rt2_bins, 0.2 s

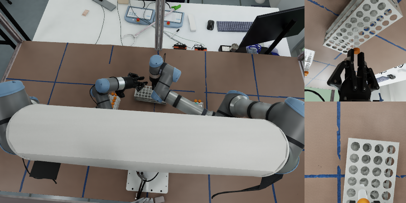R 536 4 138, -2 3 -100, -100 1 2, 29. L 504 69 272, 47 -69 -54, 83 56 1, 36. Camera -151 -27 1394, 42 3 -91, 7 -100 0

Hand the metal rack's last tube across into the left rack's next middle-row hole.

0 128 128 126 128 128 128 172 128 128 128 128 128 128 150
